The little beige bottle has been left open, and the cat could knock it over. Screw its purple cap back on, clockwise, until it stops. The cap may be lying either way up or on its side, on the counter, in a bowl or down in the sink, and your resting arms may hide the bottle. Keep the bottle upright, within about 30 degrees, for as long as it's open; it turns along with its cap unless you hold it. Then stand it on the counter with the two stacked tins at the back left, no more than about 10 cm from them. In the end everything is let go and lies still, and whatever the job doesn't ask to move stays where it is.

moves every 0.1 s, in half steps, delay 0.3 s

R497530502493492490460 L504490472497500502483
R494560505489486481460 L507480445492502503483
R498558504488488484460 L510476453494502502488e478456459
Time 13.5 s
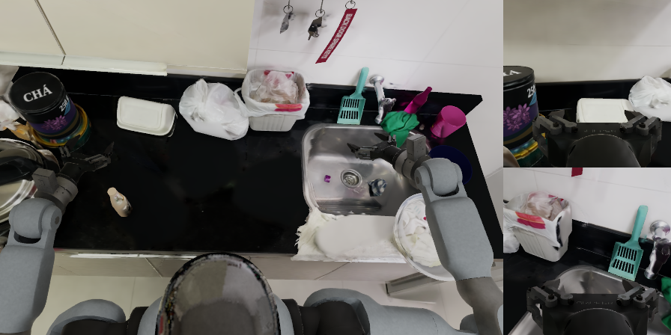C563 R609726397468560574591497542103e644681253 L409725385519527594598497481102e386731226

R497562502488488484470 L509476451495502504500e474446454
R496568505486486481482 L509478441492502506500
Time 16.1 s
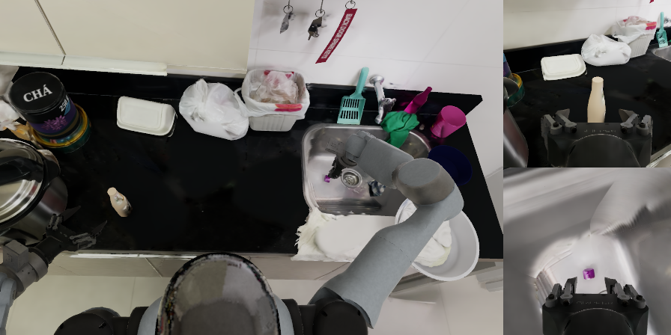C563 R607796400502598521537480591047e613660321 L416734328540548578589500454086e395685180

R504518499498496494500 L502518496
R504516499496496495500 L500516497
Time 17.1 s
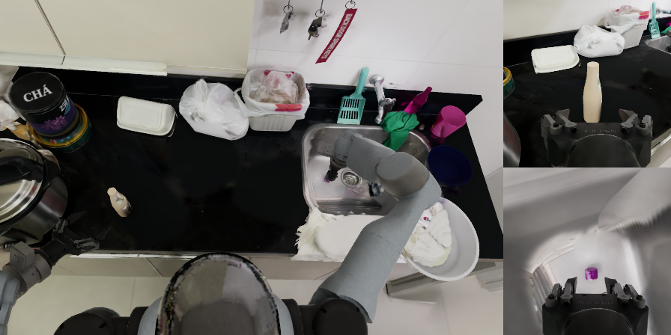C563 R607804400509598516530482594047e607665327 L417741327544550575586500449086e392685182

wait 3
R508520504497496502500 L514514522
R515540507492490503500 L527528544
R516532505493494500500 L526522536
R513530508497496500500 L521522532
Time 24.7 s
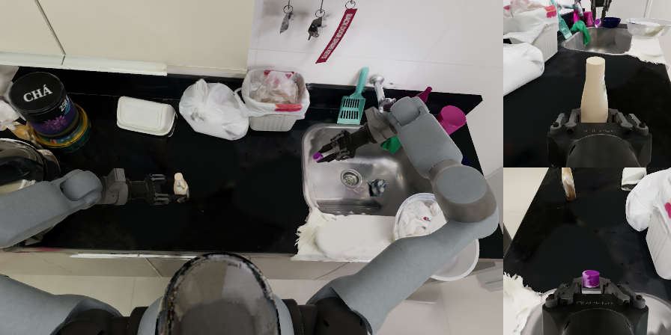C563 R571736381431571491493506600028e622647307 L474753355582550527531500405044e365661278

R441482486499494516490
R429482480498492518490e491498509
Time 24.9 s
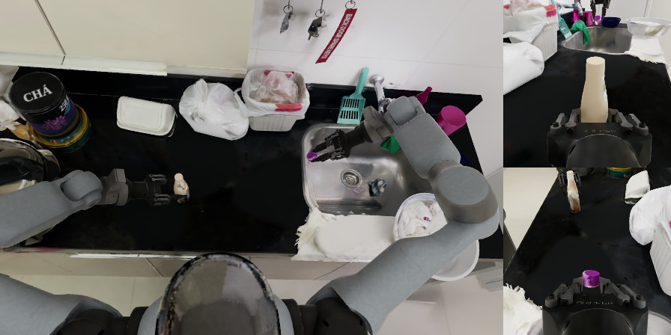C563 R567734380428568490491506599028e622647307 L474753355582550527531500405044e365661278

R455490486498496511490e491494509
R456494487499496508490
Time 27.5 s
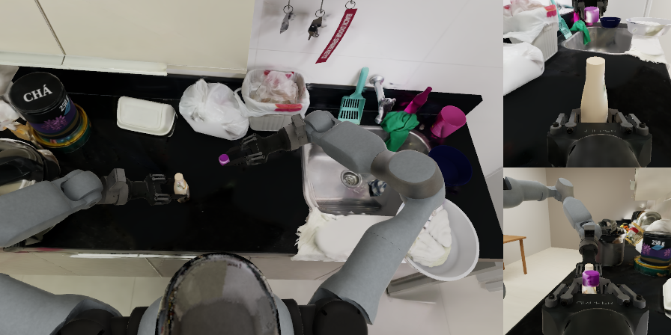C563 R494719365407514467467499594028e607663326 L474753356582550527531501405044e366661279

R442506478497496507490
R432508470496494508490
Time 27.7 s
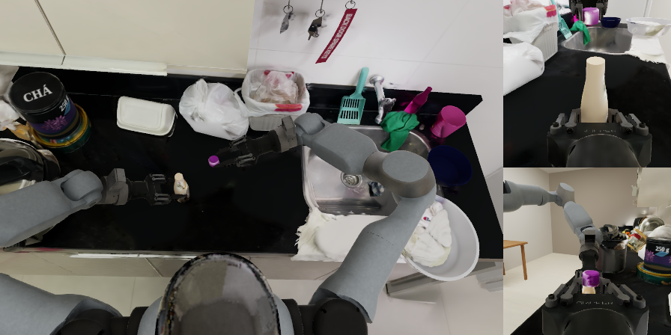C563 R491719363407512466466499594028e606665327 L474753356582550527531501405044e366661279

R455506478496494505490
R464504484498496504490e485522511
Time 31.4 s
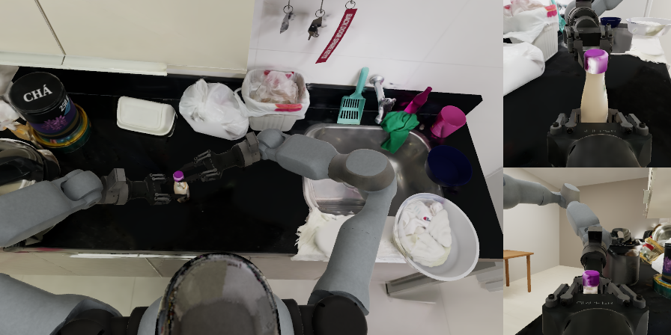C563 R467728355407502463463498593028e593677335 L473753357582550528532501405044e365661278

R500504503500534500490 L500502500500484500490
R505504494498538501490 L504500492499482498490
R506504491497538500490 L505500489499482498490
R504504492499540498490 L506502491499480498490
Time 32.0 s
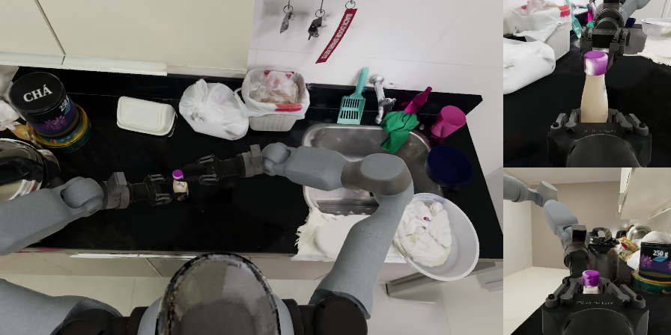C563 R467728356401502487487498599028e602673330 L473753358578550539544502410044e364663273

R504508492497538502490 L505504489499482498490
R504510492497540500490 L504506492499480498490
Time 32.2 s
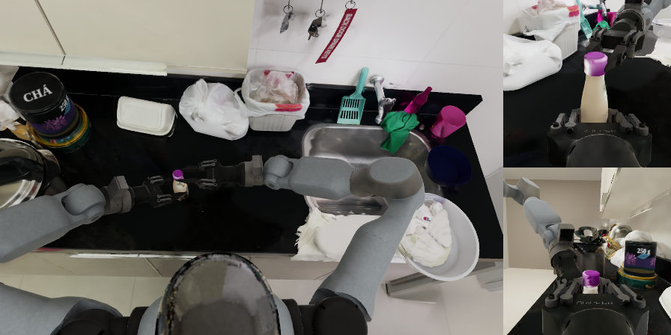C563 R467729357400503506506497600028e609673326 L473753358574550546552502415044e363664270

R504512492497540500490 L505506489497480500490
R503512490496538501490 L505506489497482500490
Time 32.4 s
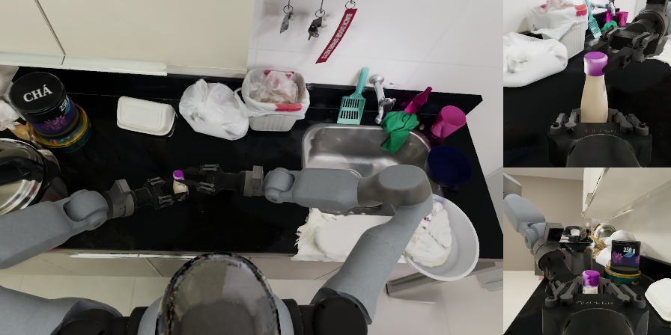C563 R467729357401502516516497599028e611674324 L473753358571549550557502418044e362665269

R503514490494538499490 L503508490496482498490
R501514492496540498490 L501506492496480498490
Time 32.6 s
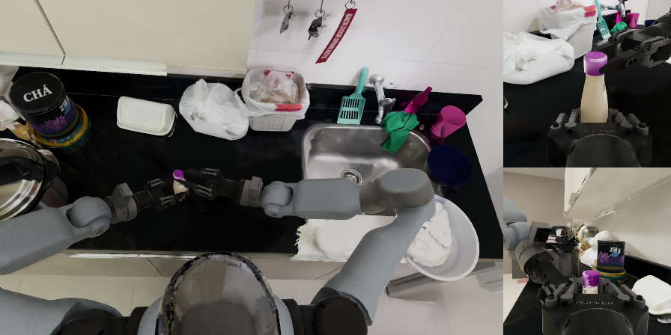C563 R468729357405501531531496595028e612676323 L473753359567549556563502422044e362666268

R501516492496540498490e449526535 L501508492497478500490
R503514493496540498490e431524545 L500506493497480500490
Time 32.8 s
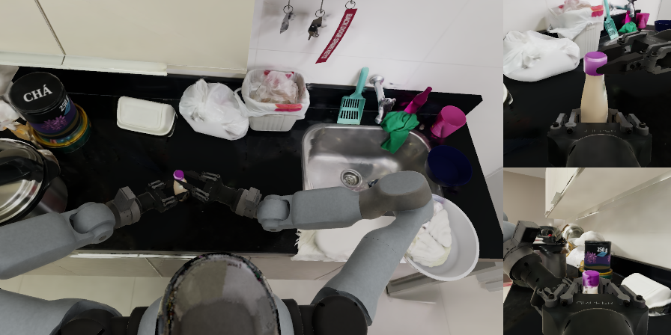C563 R468729357412501548548497588028e611681324 L473753359562549561570501428044e362666268

R501516494498538497490 L500506493497480500490
R500500500500500500490 L500500500500500500490
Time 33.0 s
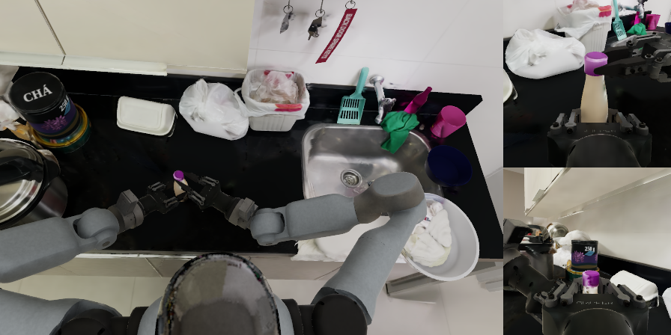C563 R468729357418501558558498582028e607682327 L473753359558549565574501433044e362666269

R500500500500500500490 L500500500500500500490
R508500504503508498490 L497500500
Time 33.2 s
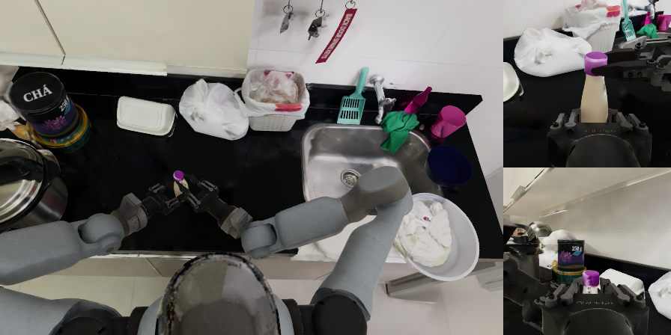C563 R468729357426501567567498574029e602685330 L472753359554549569578501438044e362667270

R502502499498506501490
hold
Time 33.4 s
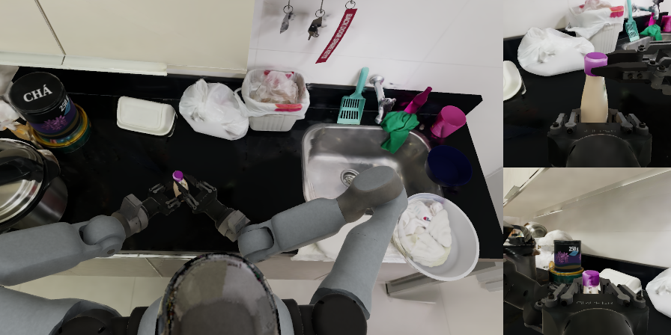C563 R468728357425501567567497575028e601686330 L472753359554549568578502437044e362667270

hold
hold
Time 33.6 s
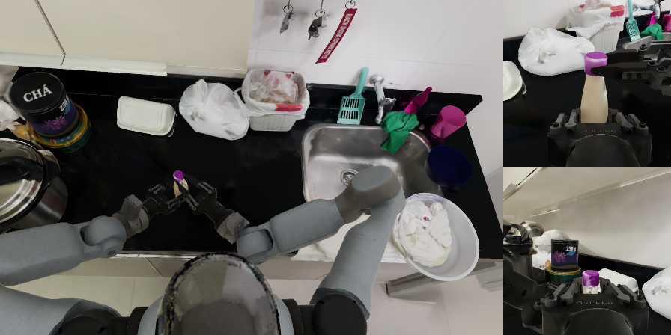C563 R468729357427501568568497573028e600686330 L472753359554549569578502438044e362667270

R502500503500500500540
R502500503500502500540
R501500502500502500540
R499500498500500500526
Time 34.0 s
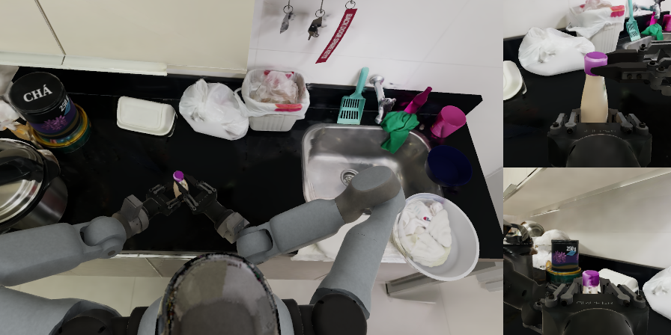C563 R469729357427501569569497573040e600686330 L472753358553549569579501438044e362667270

R498500497500498500512
R498500497500498500505
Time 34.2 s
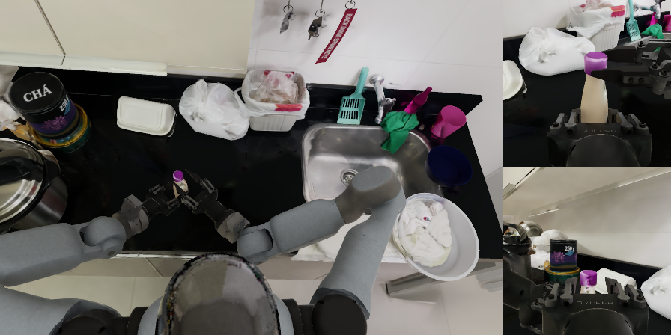C563 R469729357428501569569498572066e600686330 L472753358553549569579501438044e362667270

hold
hold
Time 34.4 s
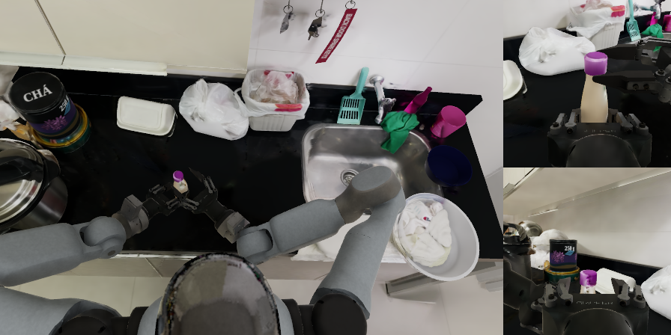C563 R469729357427501569569498573073e600686330 L472753358553549569579501438044e362667270

hold
hold
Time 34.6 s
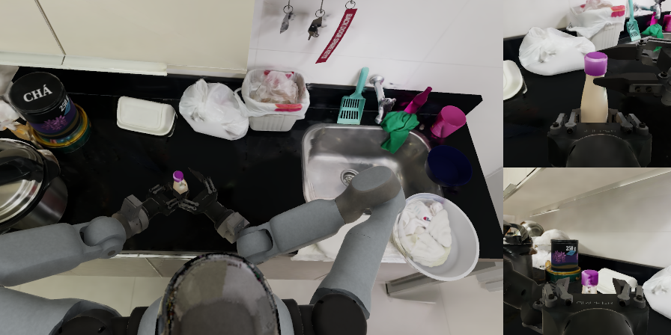C563 R469729357427501568568498573073e601686330 L472753358553549569579501438044e362667269

hold
R515500487 L476486515500492500490
R532500472 L451472528497482500490
R537502466e506470501 L449462532499480498490
R536502464e497464507 L452466532503480498490
R532498459 L445476533502478499490
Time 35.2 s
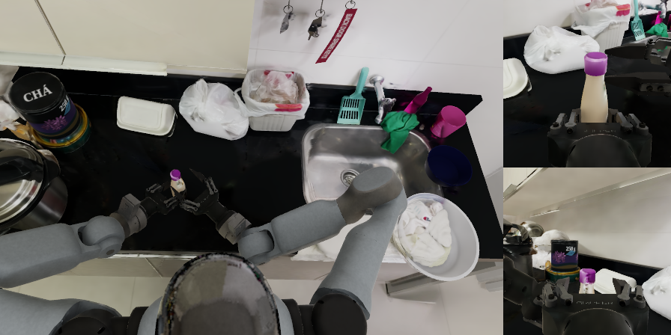C563 R472728355427500569568497573073e602685329 L466752361548551571583500444044e361667266

R533500461 L442482532502480499490
R522502479 L441482535503480500490
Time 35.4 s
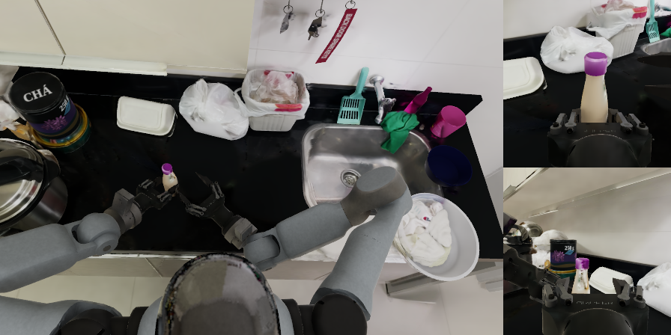C563 R476729352428500569569497572073e603683329 L461749364543550575587500450044e361668261

R507502493e490488507 L435490537503476500490
Re484488512 L440490536503478500490
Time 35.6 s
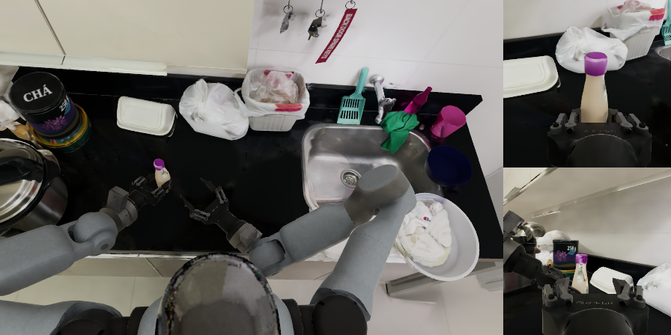C563 R479728348427501568568497573073e605681328 L453748368536551578591499459044e360669258

R496498495 L440492536502478499490
R498500497 L435490537502476499490
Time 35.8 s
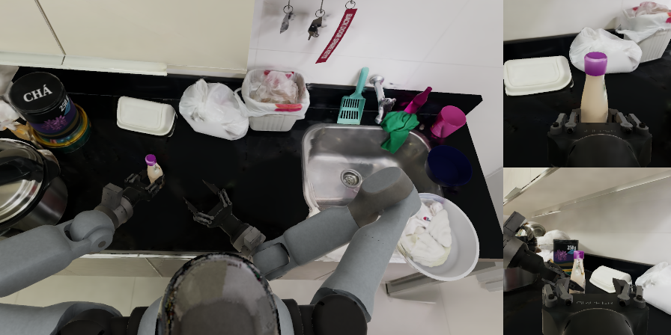C563 R480729348427501569569498573073e604680328 L447748371529551581594500467044e360670257

R498500497 L438488537504478499490
L440488536504478499490
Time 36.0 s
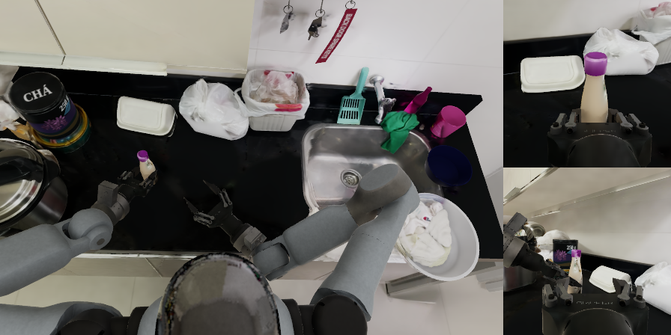C563 R480729347427501569569497573073e604680329 L442748373524551582596499473044e360670257

L437490536503478500490
L440490536503478500490
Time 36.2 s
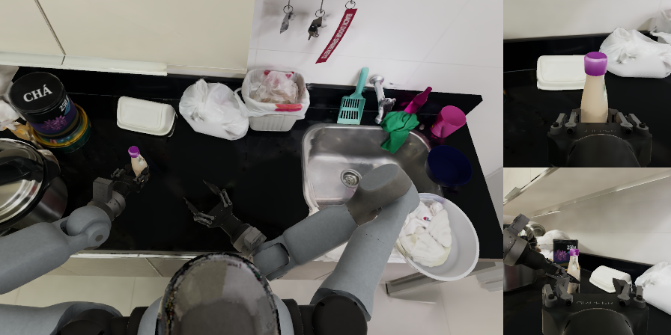C563 R480729347427501569569497573073e604680329 L435748376517551585598499481044e360670257

L438490537503478500490
L438492537503478500490
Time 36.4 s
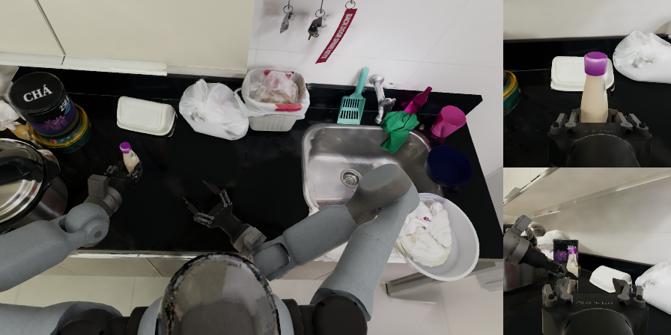C563 R480728347427501569568497573073e604680329 L428748379509551586599499489044e360669258

L438492537503478500490
L440492536503478500490
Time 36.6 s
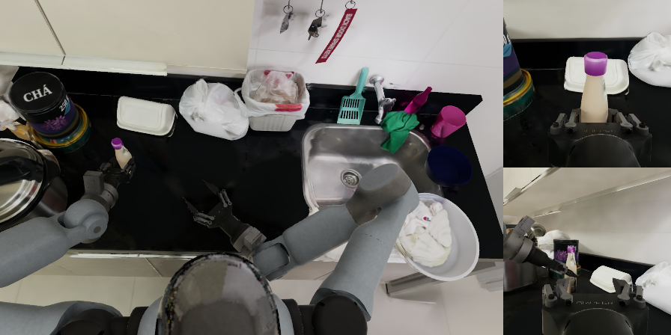C563 R480728347427501568568497573073e604680329 L420748383500551586600499500044e360668260

L435494537503478500490
L439496535503478500490
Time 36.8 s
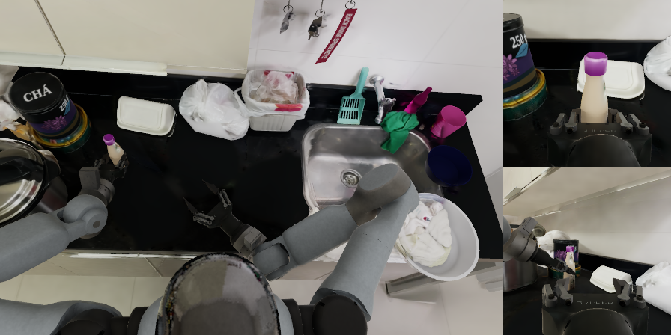C563 R480728347427501568568497573073e604680329 L415748386495551586600499506044e361668262

L445500533503480500490
L458502528501484502490
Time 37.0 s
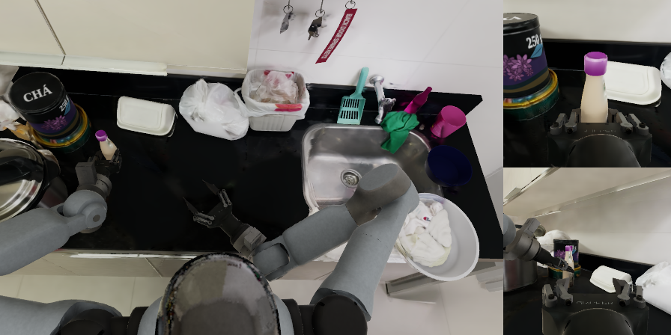C563 R480728347427501568568497573073e604680329 L406749390486551585599499517044e361667265

L465502523501486502490
L475498520503490500490
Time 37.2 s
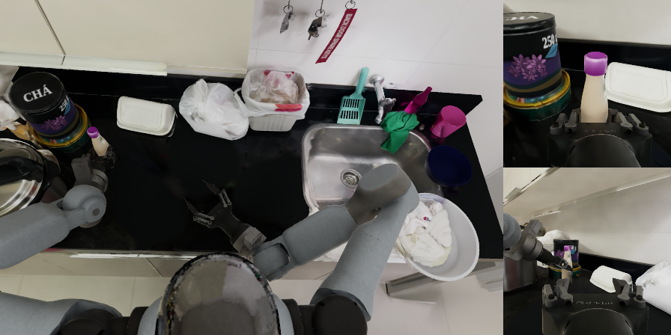C563 R480729347427501568568497573073e604680329 L401750392480551584597500524044e362666269

L480498517503492500490
L483498515502494499490
